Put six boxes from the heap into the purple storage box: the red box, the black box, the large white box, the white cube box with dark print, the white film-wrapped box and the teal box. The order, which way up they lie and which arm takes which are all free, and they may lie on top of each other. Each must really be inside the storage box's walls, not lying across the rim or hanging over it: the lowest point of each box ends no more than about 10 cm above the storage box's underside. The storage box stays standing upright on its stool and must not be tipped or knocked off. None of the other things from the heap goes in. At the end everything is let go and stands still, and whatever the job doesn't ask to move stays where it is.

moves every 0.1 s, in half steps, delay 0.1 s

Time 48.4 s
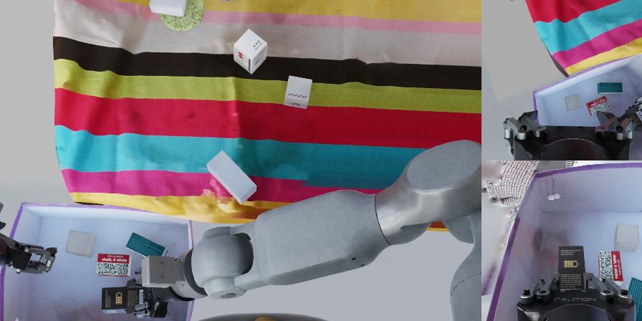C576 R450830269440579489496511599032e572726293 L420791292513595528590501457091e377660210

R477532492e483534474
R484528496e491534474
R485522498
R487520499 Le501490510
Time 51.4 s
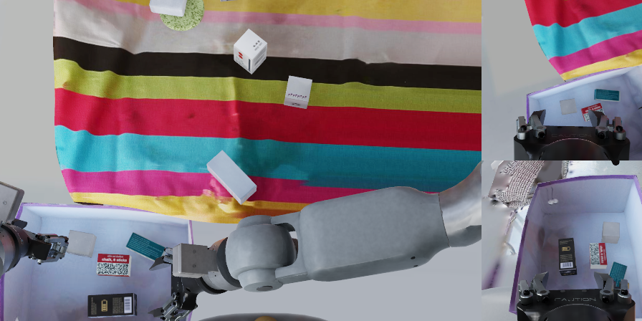C576 R464812272441580491499510599071e593722291 L426791294509596526594501466068e376665216

R543444506501502498500 L541496512498490499500
R543446513 L540496514498490499500
R541444516503502499500e532426520 L540494514498490499500
R545448523e528414523 L540494514497490501500
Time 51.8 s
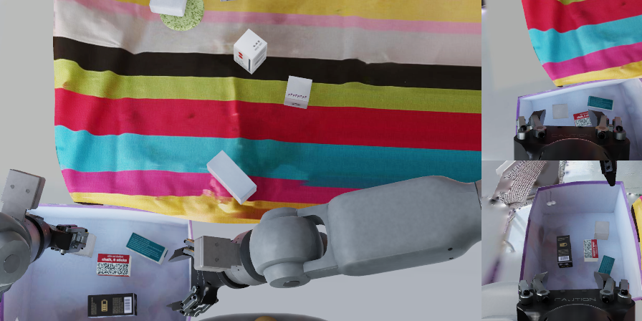C576 R473801274441581493501510600071e602712293 L433790296506597525597501475068e375673219

R547452527504502498500 L541494512496488500500
R547458531 L545496514497486498500
R544458532503504499500e533424503 L544496516498486499500
R546462540503504499500e528416504 L547494515498484499500
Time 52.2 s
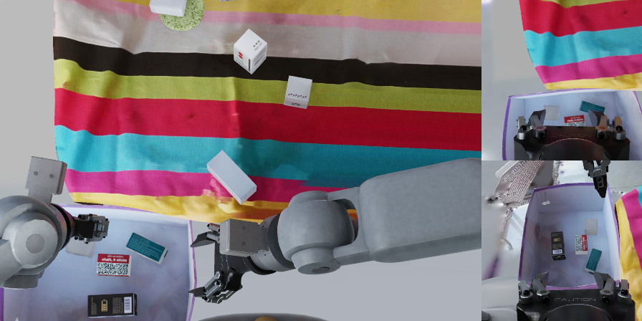C576 R482792280442581495504509600071e609698294 L440790298502597522599501485068e375684225

R550466542504504498500 L547492518497484498500
R549472548504504498500 L549494519497484498500
R545476546501504498500e526438490 L545494518496482500500
R544482552504504498500e519438490 L546496517497482498500
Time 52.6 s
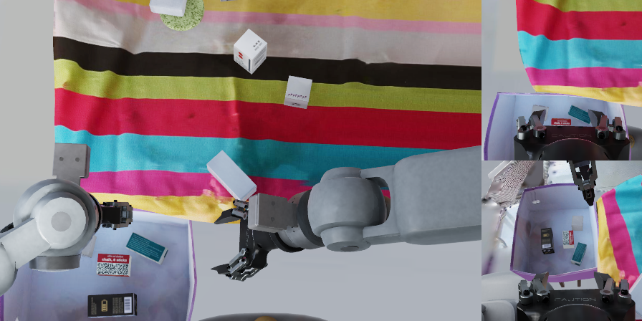C576 R492786288443582498506507600071e616685292 L448789301499598519600501499068e378696234

R545484558505504496500 L544496520497482498500
R544488560502504497500 L544496516496482500500
R542492563503506499500 L545494518497482498500
R541496565504506498500 L546496517495482497500e525514562
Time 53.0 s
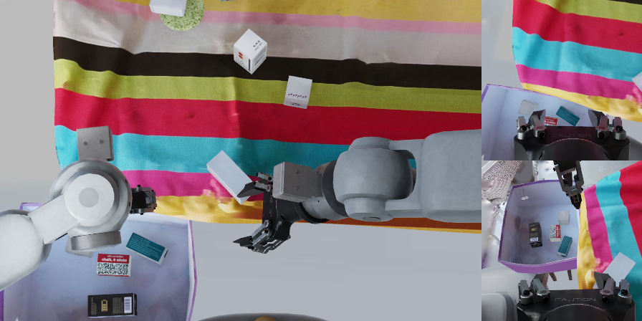C576 R501783298444583500509506599071e621676290 L457788303497599515599501513068e383707244

R541498562502504497500e507464492 L543496517497480498500e524502567
R540496567504504498500e503464495 L540498515496482500500
R543498566504506498500 L541498512494482499500
R541498565504506498500 L541498516497482498500
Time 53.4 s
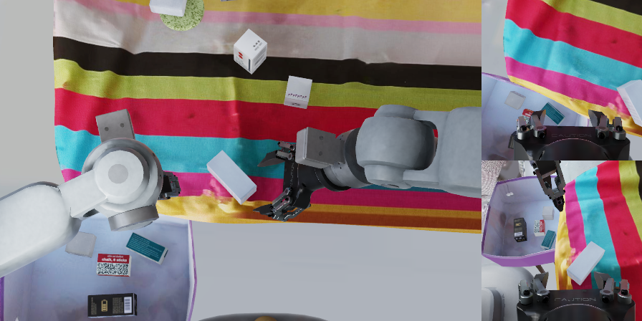C576 R509782310445584503511504599071e623671287 L465787306496599511596500528068e388708256

R541498565 L540500514496484500500
R541496565503504499500 L541498512494484499500e527476561
R543498566504506498500 L539496517497482498500
R541498565502506497500 L540498515497482498500
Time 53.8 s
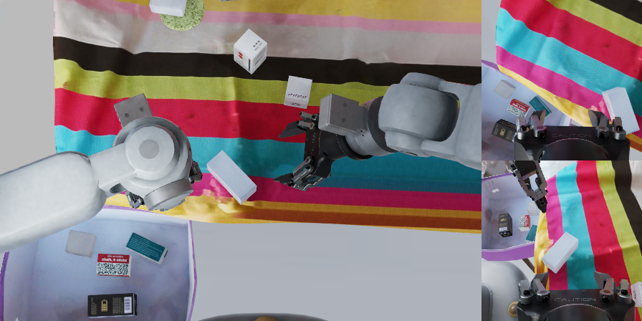C576 R517782322446584505514503599071e625668286 L474787309496600507591500541068e394705269

R540496564 L540500514497484498500e532488548
R540498567504504498500 L540498518497486498500
R540500567504504498500 L541498516497486498500
R537502565 L541498516497484498500
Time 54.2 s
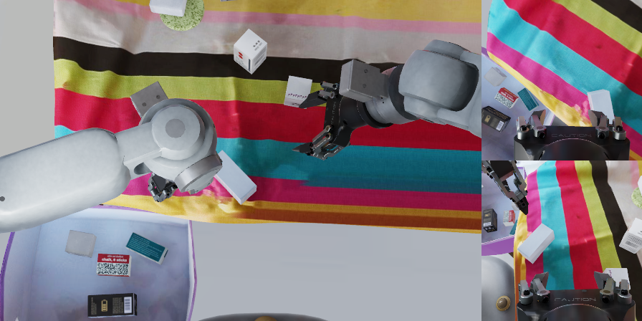C576 R525782334448585507517502599071e625667285 L482786311497600504585500553068e400704277

R538504567503504499500 L540498515497486498500
R524504543 L522500510498492499500
R519510531 L518500508500494500500
R516510532501500498500 L521500507500494500500e518486522
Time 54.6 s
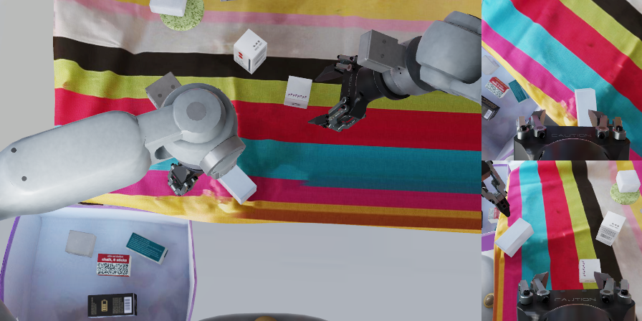C576 R530782344448585509518501598071e624667286 L488786314498600502580500560068e405704282

R521510537 L524498507498496499500e518486522
R512512527e497518505 L522500510500494500500
R507516520e497522505 L525502509500494500500
R502514517 L523500508498496499500
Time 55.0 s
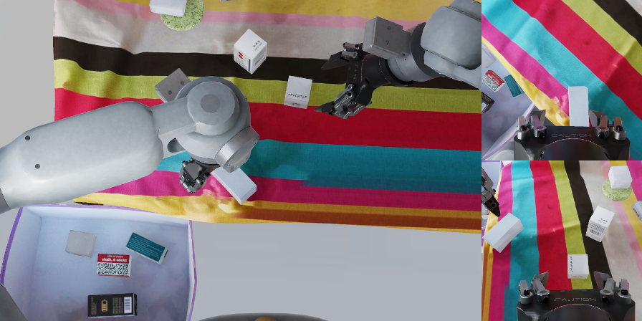C576 R533784350449585509518500598071e622669288 L493786315499600501577501564068e408703286

R501510514500502500500 L517500507499496497500
R502508513 L516498509501496498500
R501506507 L511500504
R497506505 L512502502500498500500
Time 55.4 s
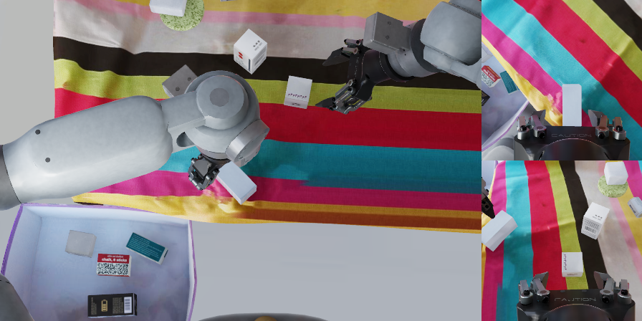C576 R534787353449586510519500598071e621672289 L495786316499600500575500566068e411703288

R493510505 L513502505
R493512505 L516504504498498499500
R495506504 L510502503
L506500501
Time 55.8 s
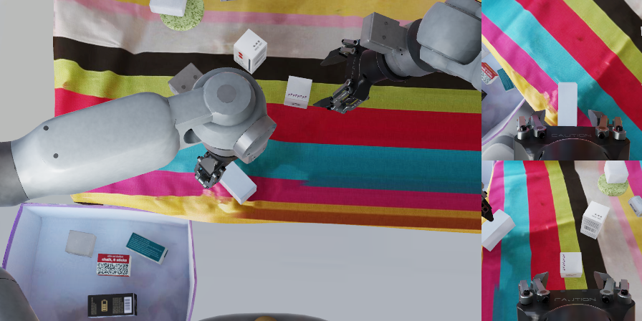C576 R533789353449586510519500598071e620673290 L497787317500600499574501568068e413704289

L504500500
hold
hold
hold
hold
